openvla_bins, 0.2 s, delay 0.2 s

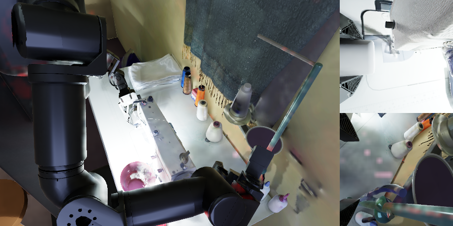R 211 198 779, 17 -1 99, 87 48 -14, 95. L -149 42 1146, 32 83 45, -92 39 -7, 59. Camera 910, 0 -66 -75

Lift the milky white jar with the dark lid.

128 128 128 128 128 128 234 128 128 128 128 128 128 46
